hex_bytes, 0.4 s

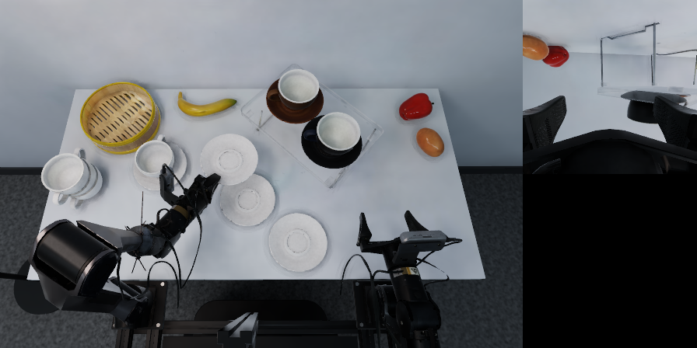R 290 737 186, -2 31 95, -100 4 -4, 99. L -123 784 301, 48 37 80, -19 93 -32, 3. Camera 881, 0 93 37, 100 0 0

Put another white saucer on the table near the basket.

80080080080080080000064F83A9167BB6DF788FFF
